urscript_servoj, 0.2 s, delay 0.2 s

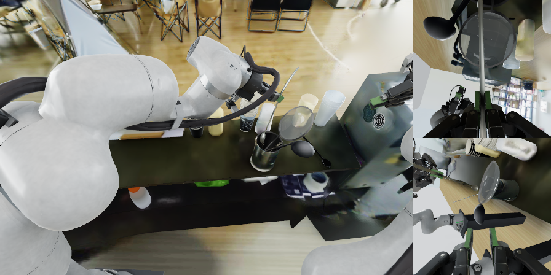R joints -36 40 -11 -62 52 56 -52, 545 -537 361, -4 88 -48, 28 -45 -85, 28. L joints -24 16 -14 -101 -61 142 -104, 559 -218 372, 10 -80 -59, 94 27 -21, 9. Camera -5 -6 868, 61 4 -79, 4 -100 -2
servoj([-0.6275, 0.7053, -0.1989, -1.0818, 0.9009, 0.9857, -0.9145]) # right
rq_move(176) # right
servoj([-0.4144, 0.2822, -0.2413, -1.7652, -1.0625, 2.4714, -1.8128]) # left
rq_move(229) # left

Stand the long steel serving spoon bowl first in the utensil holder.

rq_move(175) # right
servoj([-0.4124, 0.3216, -0.2719, -1.7249, -1.1379, 2.5054, -1.7450]) # left
rq_move(254) # left
